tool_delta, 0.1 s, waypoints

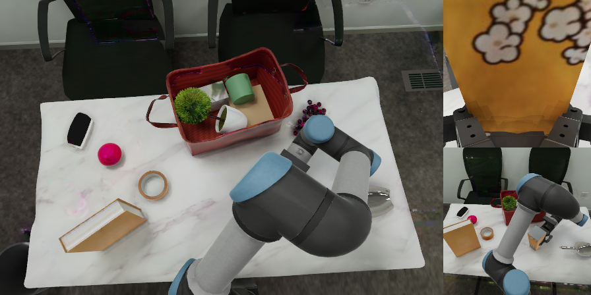R 143 1028 134, -58 22 -78, -80 0 60, 63. Camera 1104, 1 96 28, 100 -1 0

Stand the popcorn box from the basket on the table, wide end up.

R495500501499501500499
